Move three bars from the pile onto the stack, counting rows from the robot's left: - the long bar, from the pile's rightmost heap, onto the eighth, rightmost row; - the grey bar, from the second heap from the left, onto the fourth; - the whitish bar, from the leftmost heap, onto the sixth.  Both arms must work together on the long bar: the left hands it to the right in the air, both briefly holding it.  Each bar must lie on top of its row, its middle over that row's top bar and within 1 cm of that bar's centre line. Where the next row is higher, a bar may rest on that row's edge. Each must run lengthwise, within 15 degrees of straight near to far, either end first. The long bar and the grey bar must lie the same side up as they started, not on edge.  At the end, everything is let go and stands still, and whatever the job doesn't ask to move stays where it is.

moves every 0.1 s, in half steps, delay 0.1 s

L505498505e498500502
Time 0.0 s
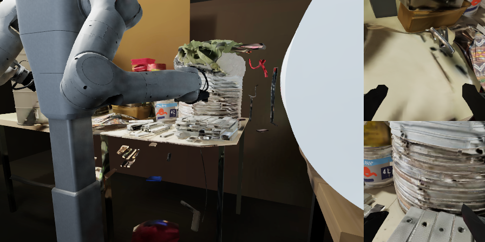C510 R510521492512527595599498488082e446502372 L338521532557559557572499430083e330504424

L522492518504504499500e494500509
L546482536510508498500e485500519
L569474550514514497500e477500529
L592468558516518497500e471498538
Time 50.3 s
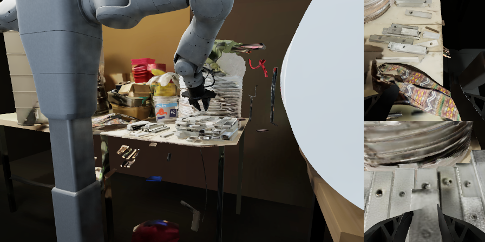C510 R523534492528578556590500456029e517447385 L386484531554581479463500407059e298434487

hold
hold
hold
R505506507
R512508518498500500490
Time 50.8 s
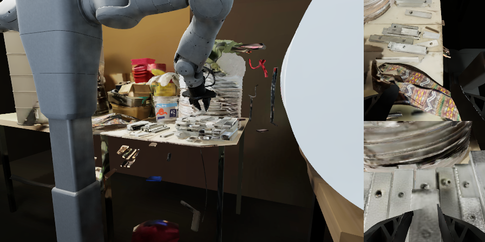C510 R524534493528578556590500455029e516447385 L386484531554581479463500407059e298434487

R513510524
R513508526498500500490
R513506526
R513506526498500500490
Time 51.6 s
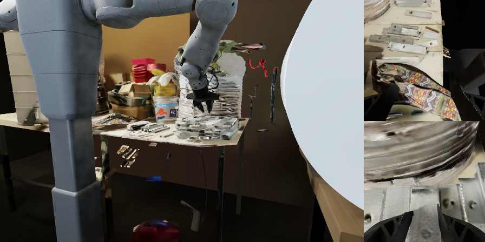C510 R528538501527580554589500455029e520448395 L386484531554581479463500407059e298434487

R501510504
R500516500
R498512500
R500510498
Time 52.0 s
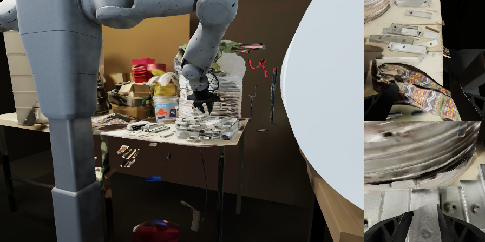C510 R529539502527580554589500455029e521448397 L386484531554581479463500407059e298434487

R500510500
R500510500
R498504500
hold
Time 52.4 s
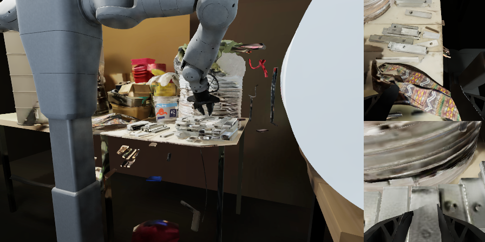C510 R529541502527580554589500455029e521448398 L386484531554581479463500407059e298434487

hold
R500500500500500500514
R500500500500500500509
R497488493500500498508
R493478485502500498500
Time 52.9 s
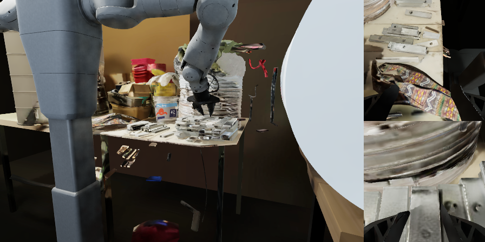C510 R529541501527580554589500455038e520448396 L386484531554581479463500407059e298434487

R482456459507500497510
R471442434509500496510
R461438422511500496518
R459436422513500495513
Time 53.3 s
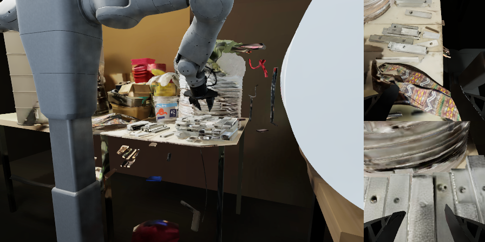C510 R525534493529577557590500455047e516447385 L386484531554581479463500407059e298434487

R470464451508500499507
R489490484
hold
hold
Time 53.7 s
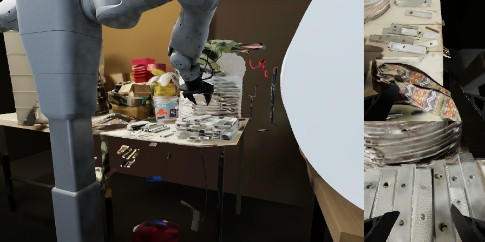C510 R520525484530573561590500455060e507446370 L386484531554581479463500407059e298434487

hold
hold
hold
hold
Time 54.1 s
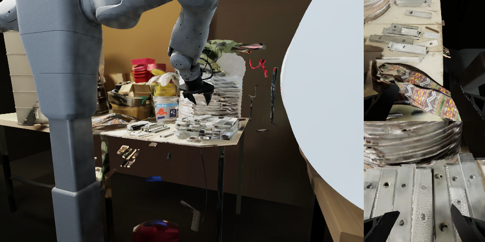C510 R520525484530573561590500456060e507446370 L386484531554581479463500407059e298434487

hold
hold
hold
hold
